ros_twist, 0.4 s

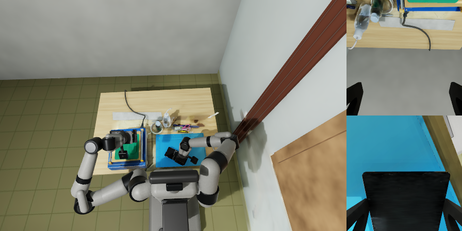R 242 -69 39, -1 1 -100, -88 47 1, 76. L 276 248 444, 57 -4 -82, 0 100 -5, 89. Camera -115 8 1382, 47 -1 -88, -3 -100 0

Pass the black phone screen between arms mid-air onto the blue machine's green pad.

right_twist: {linear: {x: 0.000, y: 0.000, z: -0.001}, angular: {x: 0.00, y: 0.00, z: 0.00}}
right_gripper: {position: 0.062}
left_twist: {linear: {x: 0.000, y: 0.000, z: 0.000}, angular: {x: 0.00, y: 0.00, z: 0.00}}
left_gripper: {position: 0.089}
